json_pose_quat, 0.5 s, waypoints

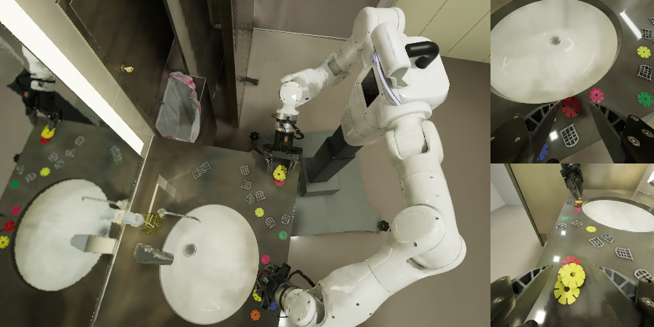R 318 144 45, 16 80 -58, 98 -19 0, 57. L 422 508 45, 31 -29 -91, -64 -77 2, 50. Camera 479 437 1071, -3 -31 -95, -100 10 0
{"right": {"position": [0.318, 0.144, 0.045], "rotation": [0.292, -0.686, -0.564, -0.355], "gripper": 0.057}, "left": {"position": [0.422, 0.508, 0.045], "rotation": [0.084, 0.919, -0.328, 0.201], "gripper": 0.050}}

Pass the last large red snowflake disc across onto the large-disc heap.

{"right": {"position": [0.317, 0.144, 0.046], "rotation": [0.293, -0.684, -0.565, -0.356], "gripper": 0.058}, "left": {"position": [0.422, 0.514, 0.026], "rotation": [0.085, 0.916, -0.334, 0.204]}}
